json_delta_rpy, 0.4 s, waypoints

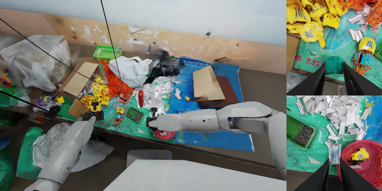R 370 -7 116, 29 -3 -96, -6 -100 1, 24. L 424 403 113, 40 0 -91, 10 -99 4, 38. Base. Head 0 64. Camera 163 57 997, 44 1 -90, 1 -100 -1

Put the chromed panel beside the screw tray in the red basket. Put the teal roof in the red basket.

{"right": {"position": {"x": -3.5, "y": -4.1, "z": 6.7}, "rotation": {"roll": 0.9, "pitch": 0.9, "yaw": 1.7}, "grip": 0.20}, "left": {"position": {"x": -8.3, "y": -11.7, "z": 1.9}, "rotation": {"roll": 0.0, "pitch": 1.2, "yaw": -2.4}, "grip": 0.36}, "base": {"forward": 0.0, "left": 0.1, "turn_left": 0.0}}
